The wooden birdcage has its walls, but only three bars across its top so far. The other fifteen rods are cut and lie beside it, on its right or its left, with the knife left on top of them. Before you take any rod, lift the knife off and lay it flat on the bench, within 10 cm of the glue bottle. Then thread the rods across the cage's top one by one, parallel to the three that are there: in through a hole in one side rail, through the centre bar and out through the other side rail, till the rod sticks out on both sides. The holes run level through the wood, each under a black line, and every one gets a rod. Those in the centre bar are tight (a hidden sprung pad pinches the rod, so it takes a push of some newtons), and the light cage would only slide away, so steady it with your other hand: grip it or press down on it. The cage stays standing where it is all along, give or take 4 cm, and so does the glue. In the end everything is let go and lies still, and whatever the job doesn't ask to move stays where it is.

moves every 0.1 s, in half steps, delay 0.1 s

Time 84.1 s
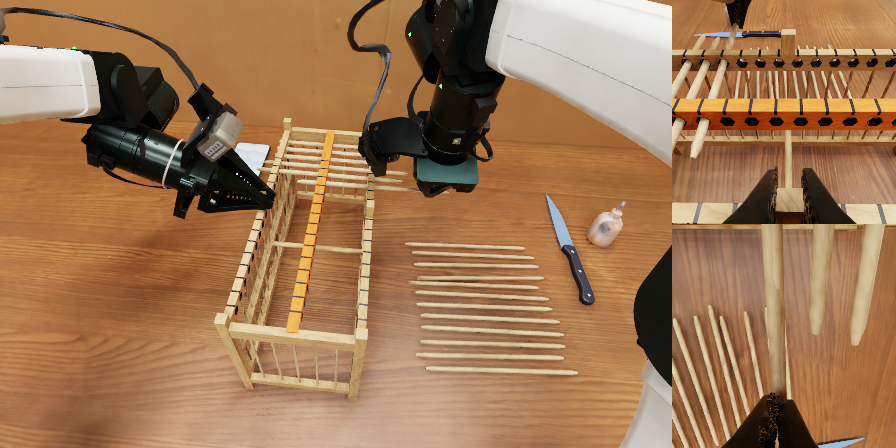C549 R531588345504597523508477597004 L482582334591541490489500401012

R442500503 L498514500
R440500503499500506496 L498514502
R438500504499500506496 L498514502
R436500504499500506496 L498514500
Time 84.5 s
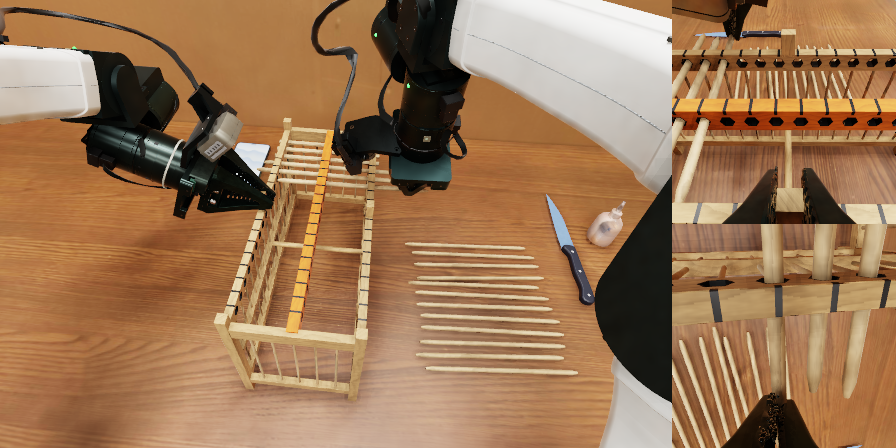C549 R525588345505597523509477597004 L482582334591541490489500401012

R442500505499500508496 L498514502
R444500505501498508496 L498512502
R460500504499498508496 L498512502
R472500503499500508496 L498512502
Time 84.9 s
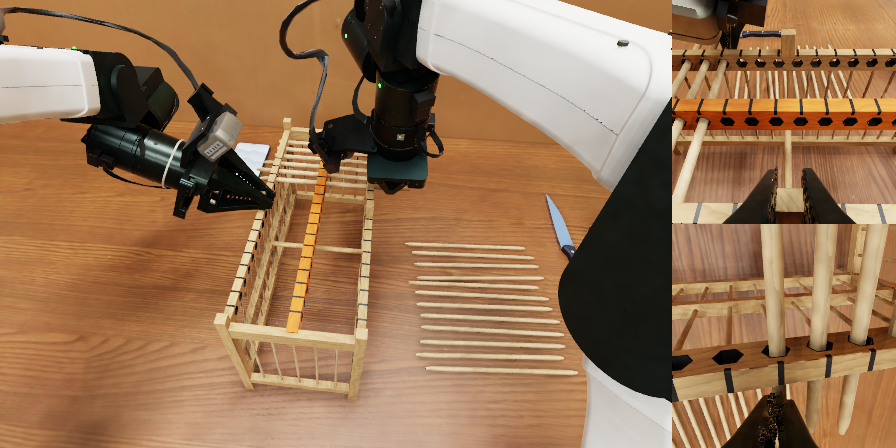C549 R520588346506597523509477597005 L482582334591541490489500401012

R494500501499500508514 L498512502
R512498499499498506510 L498514502
R542500496498498504506 L498512502
R578498495 L498512502
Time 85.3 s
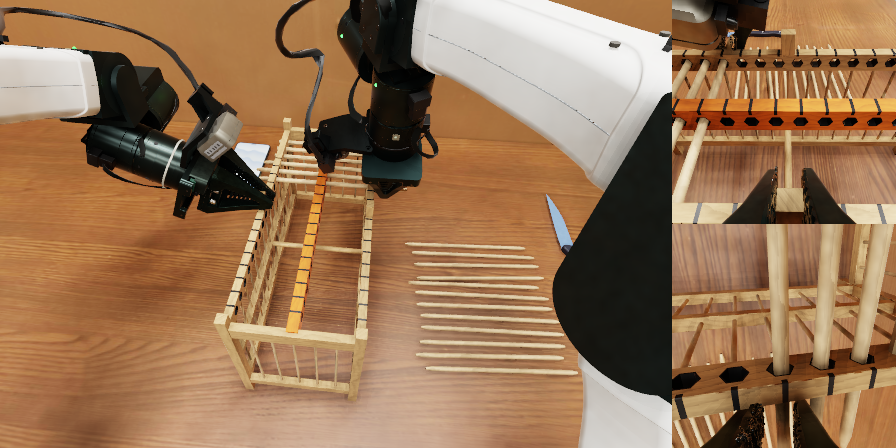C549 R520591345503598520507480598014 L482582334591541490489500401012

R602488495502502498500 L498514502
R582470495506502499500 L498514502
R572476501506500499500 L498514502
R573492509502498502500 L500512502
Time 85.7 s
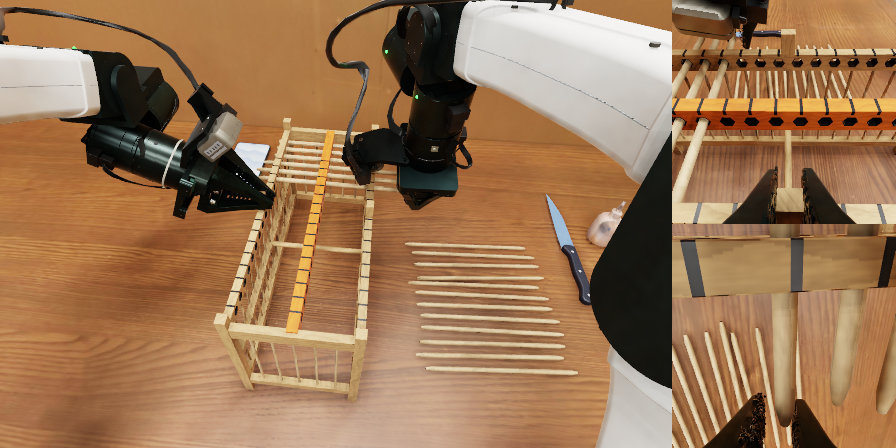C549 R531592345504598517508482598014 L482582334591541490489500401012

R585508510498498502500 L498514502
R575506509 L498512502
R573514507498498500500 L498514502
R573524509494496501500 L498512502
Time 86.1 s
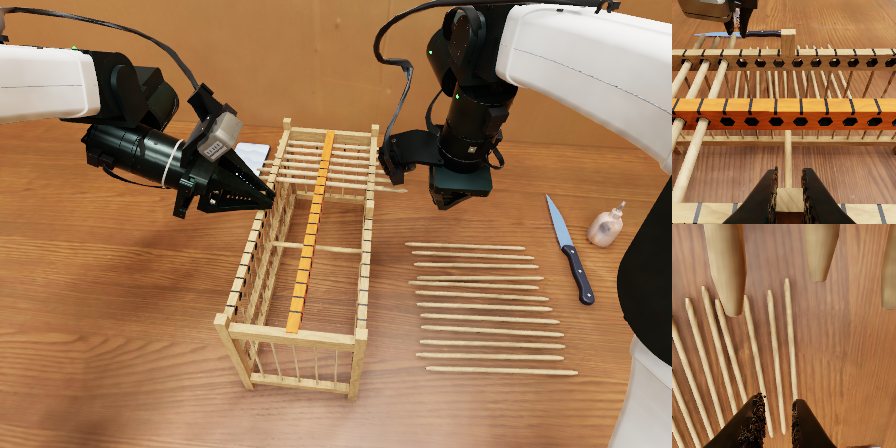C549 R542595346503599516508484598014 L482582334591541490489500401012

R581534511492496501500 L498514502
R571532510492498501500 L498514502
R571532510494498501500 L498512502
R575532511494498501500 L498512502
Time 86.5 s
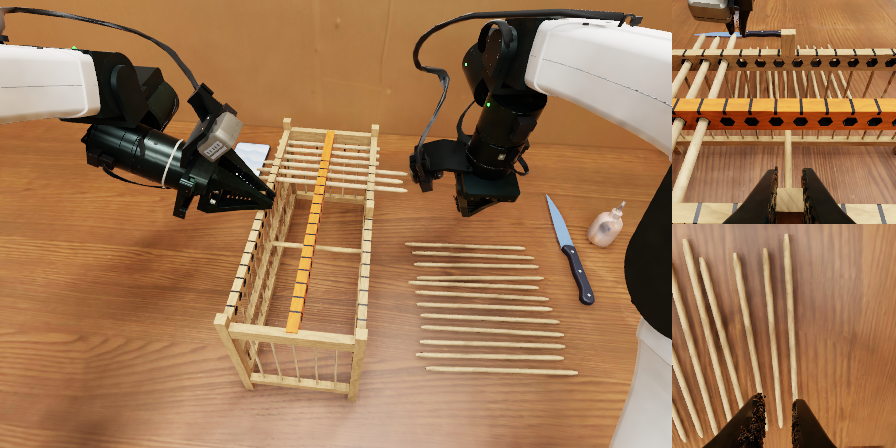C549 R553601348502599511507489599014 L482582334591541490489500401012

R581536513492496501500 L498512502
R571528512494498501500 L498512502
R572522518496498500500 L498512502
R576516523500498500500 L498512502
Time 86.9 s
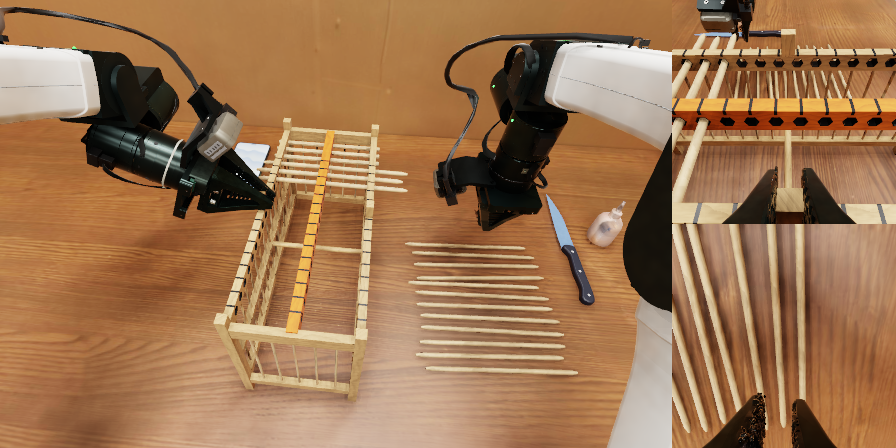C549 R562608348501600504506496600014 L482582334591541490489500401012

R585522524498496500500 L498514502
R572516518 L498514502
R562524514498498500500 L498514502
R551524513 L498512502
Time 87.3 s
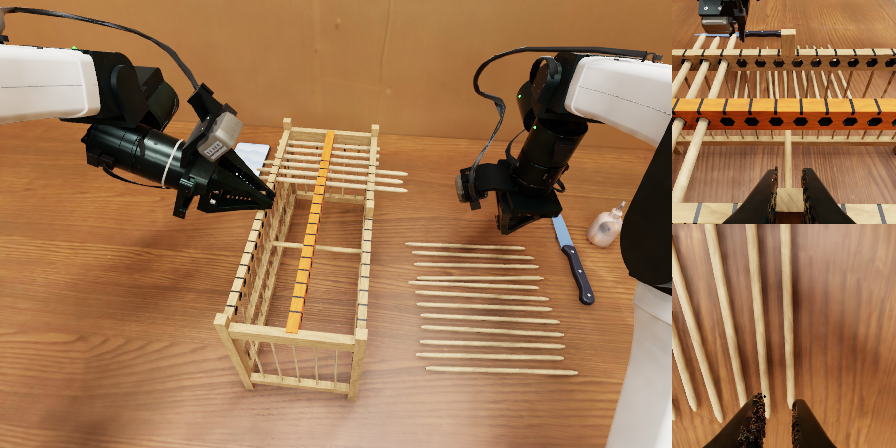C549 R572614351501600501505499600014 L482582334591541490489500401012

R545528514 L498512502
R541526512502500500500 L500512502
R541520508 L498514502
R537512507 L498514502
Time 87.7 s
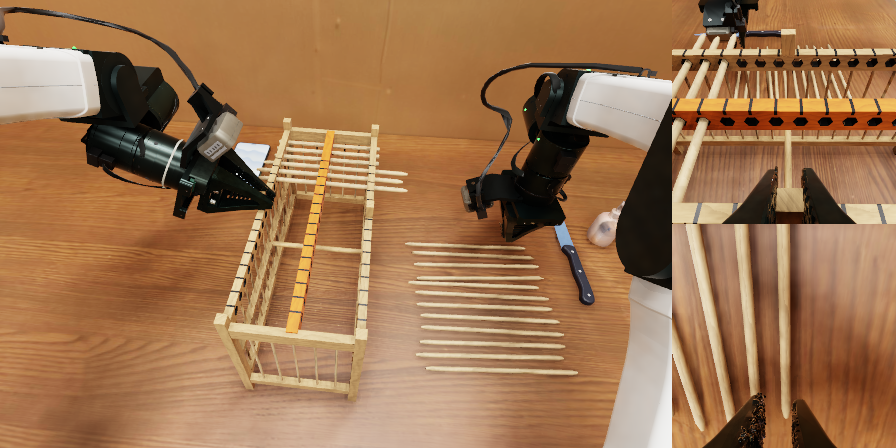C549 R575620352500600500502500600014 L482582334591541490489500401012

R529510505 L498512502
R522510504 L498512502
R520514500 L498512502
R520518494 L500512502
